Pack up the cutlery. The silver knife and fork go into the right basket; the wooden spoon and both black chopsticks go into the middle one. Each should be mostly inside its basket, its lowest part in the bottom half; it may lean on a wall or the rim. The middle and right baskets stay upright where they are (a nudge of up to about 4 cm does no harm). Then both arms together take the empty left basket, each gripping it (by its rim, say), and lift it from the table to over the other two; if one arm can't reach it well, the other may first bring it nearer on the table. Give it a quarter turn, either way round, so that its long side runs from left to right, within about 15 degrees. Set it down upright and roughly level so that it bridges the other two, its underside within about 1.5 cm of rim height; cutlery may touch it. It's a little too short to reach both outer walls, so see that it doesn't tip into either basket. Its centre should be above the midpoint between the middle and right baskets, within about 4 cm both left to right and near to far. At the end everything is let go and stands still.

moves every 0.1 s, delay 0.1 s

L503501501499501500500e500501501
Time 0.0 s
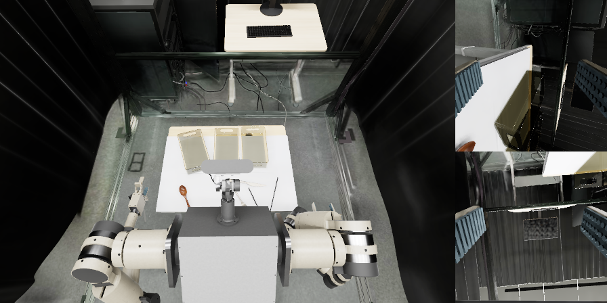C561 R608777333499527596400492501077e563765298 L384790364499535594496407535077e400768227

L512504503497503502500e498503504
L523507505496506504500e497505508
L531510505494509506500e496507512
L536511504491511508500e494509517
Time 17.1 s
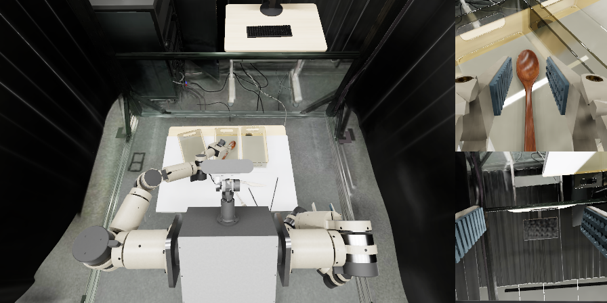C561 R608777333499527596400492501076e563765298 L493797426538568563587496451031e415723339

L500491498493486489500e498503499
L498490498491483488500e498504499
L494488497488480487500e498505498
L492488496487477485500e497506498
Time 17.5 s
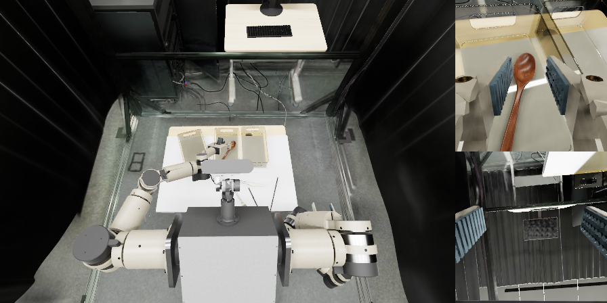C561 R608777333499527596400492501076e563765298 L492793426535569564594477474031e413724338

L488489495486475483500e496508498
L483492494484473483500e495509498
L479495493483471483500e496509498
L476497490482471483500e495510498
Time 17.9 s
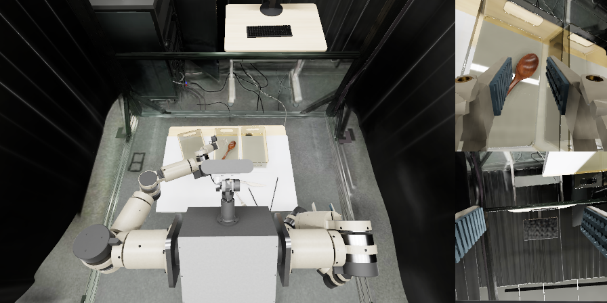C561 R608777333499527596400492501076e563765298 L486788424527575561586452520031e412728338

L473501487481470484500e495512497
L471505484480469484500e496512497
L469508481479470485500e494513497
L468511478479470487500e495514496
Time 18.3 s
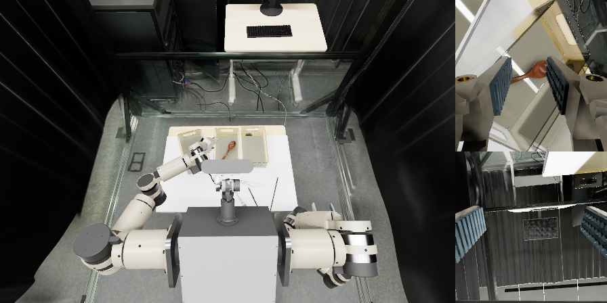C561 R608777333499527596400492501076e563765298 L473789418521584550551447568031e409733336

L471513474479471488500e496514495
L473515472480473489500e496514495
L475515471481475491500e496513495
L477515471481477493500e498511495
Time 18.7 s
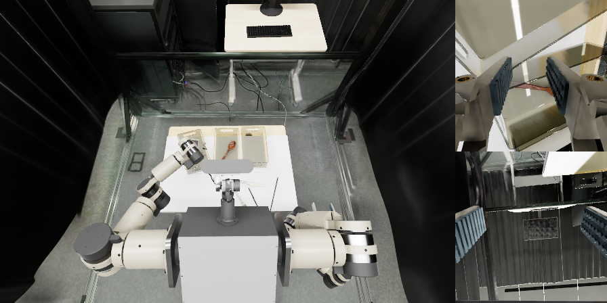C561 R608777333499527596400492501076e563765298 L460794408518593532506467594031e408738335

L481514472483480494500e499510496
L485511474485484495500e499509496
L489509478488488496500e499507497
L494507483491491497500e500505498
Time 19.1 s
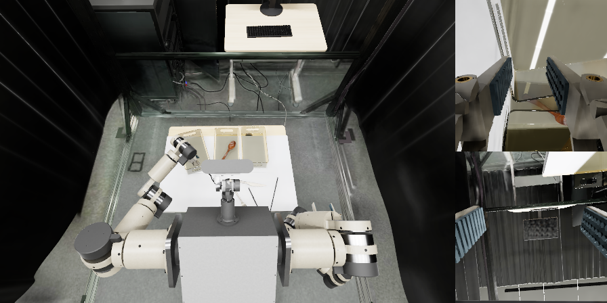C561 R608777333499527596400492501076e563765298 L451799397519597515476490596031e407742333

L497504489494495499500e501502499
L500502494e501500500
L502501497
L502500497
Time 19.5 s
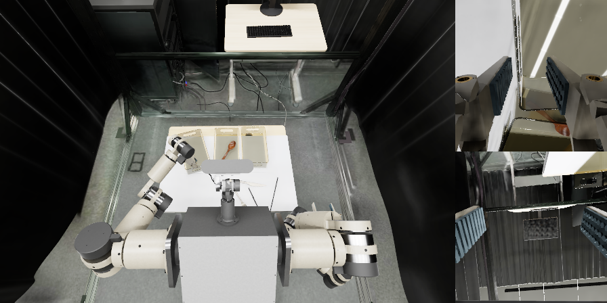C561 R608777333499527596400492501076e563765298 L450800394519598510468496595031e407743332

L502500497
L502500498
L502501498
hold
hold
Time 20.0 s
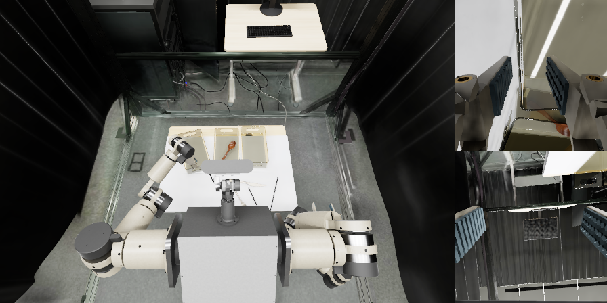C561 R608777333499527596400492501076e563765298 L450800394519598510469497595031e407743332

hold
R503499501501502500500e500499502
R512497504503507501500e499496509
R523494506506513503500e498491517
R532492506510520504500e497485525
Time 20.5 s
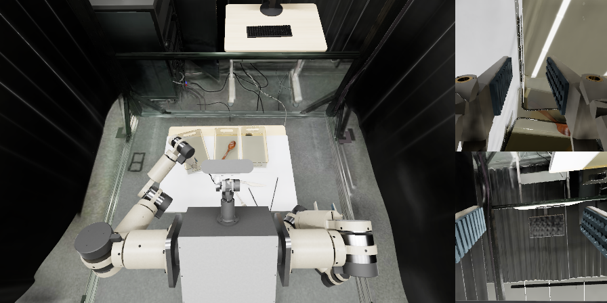C561 R612776334507524597401491509076e563763301 L450800393520598509469497595031e407743332

R537493504512525506500e496478533
R539497499513529510500e496472537
R537503494514533514500e495465540
R529512489514535518500e495458541
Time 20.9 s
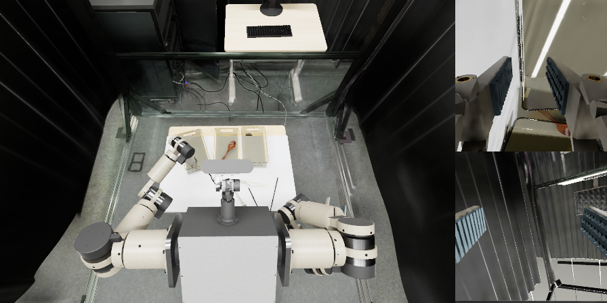C561 R628774334543511589414474545076e561753315 L450800393520598509469497595031e407743332

R515523487514535522500e496452539
R497534489514534526500e496447535
R476542495513532530500e497442531
R454546505513529534500e498439525
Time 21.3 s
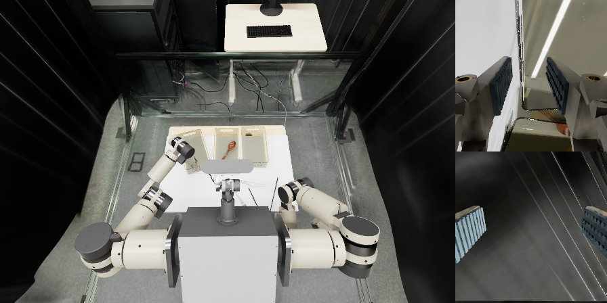C561 R632787329579520558463440571076e559732330 L450800393520598509469497595031e407743332

R434544517513525536500e498438518
R416536529512520537500e499438512
R404524539511516538500e500440506
R400509544511512536500e501444501
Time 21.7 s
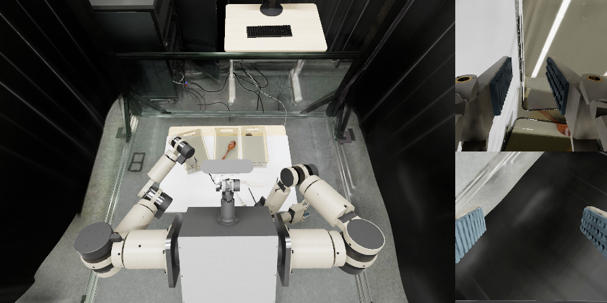C561 R601805337574557536527426561076e558707337 L450800393520598509469497595031e407743332

R402496545510508532500e500452496
R409487541509504528500e500459494
R425481535508502523500e501467494
R444481526505501517500e501476495
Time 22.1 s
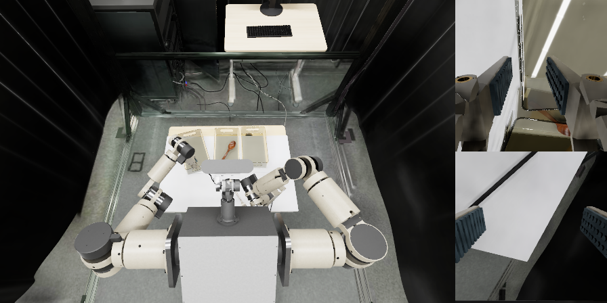C561 R560803354545581539565441548076e558687336 L450800393520598509469497595031e407743332

R468487515503501509500e501486496
R489495505501501503500e500495498
R498499500
hold
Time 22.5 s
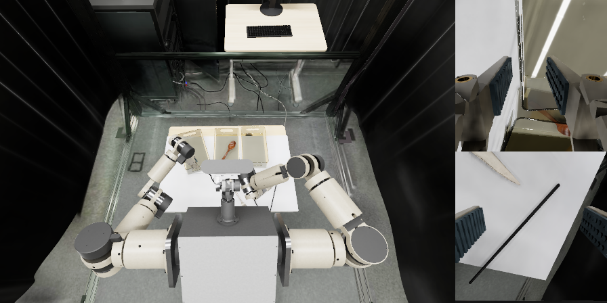C561 R548799359536584541572448545076e559682335 L450800393520598509469497595031e407743332

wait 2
R496504500499500502500e500500500
R485512498498500506500e499501500
R472520497496500511500e498503499
R460526496495500516500e498504499
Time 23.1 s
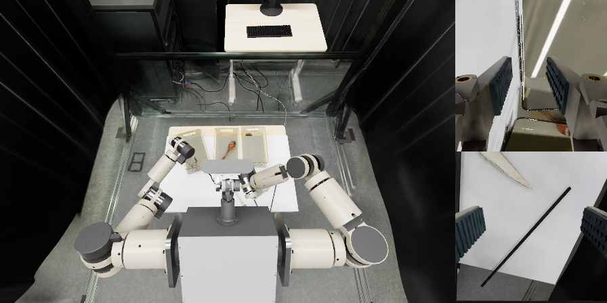C561 R543803358529588538576454546076e558682335 L450800393520598509469497595031e407743332

R451525498495500520500e497505500
R446521501495500521500e497505500
R446515504497500520500e497506499
R450508505498500518500e497506499
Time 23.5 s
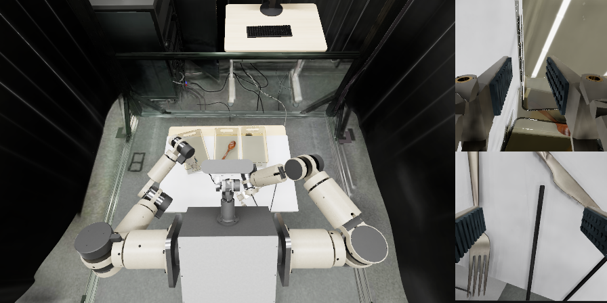C561 R520813357501595531585483549076e557684334 L450800393520598509469497595031e407743332

R461503505498500515500e498504499
R478501504500500509500e499502500
R493500502e499502500
R498500500
